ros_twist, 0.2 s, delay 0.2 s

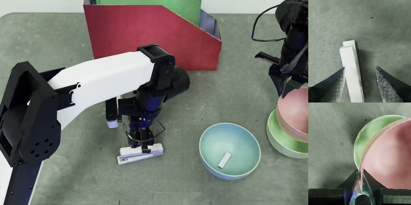R 347 -307 150, -8 -9 -99, -71 -70 12, 3. L 266 54 70, -5 29 -96, 99 14 -1, 41. Camera -111 -6 691, 62 1 -78, 2 -100 0

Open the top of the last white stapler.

right_twist: {linear: {x: 0.000, y: 0.000, z: 0.000}, angular: {x: 0.00, y: 0.00, z: 0.00}}
right_gripper: {position: 0.000}
left_twist: {linear: {x: -0.027, y: 0.005, z: 0.003}, angular: {x: 0.08, y: -0.01, z: 0.25}}
left_gripper: {position: 0.042}
